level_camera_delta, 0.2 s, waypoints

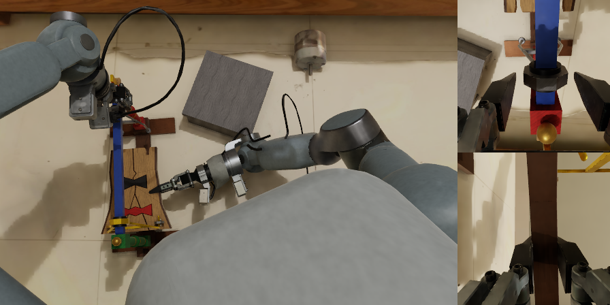R -201 1070 128, -94 -1 -33, 3 -100 -5, 20. L -262 892 298, -1 100 1, -100 -1 -8, 55. Camera 1203, 0 98 22, 100 0 0

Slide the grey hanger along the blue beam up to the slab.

R500500500500500500480 L500502500500500500494
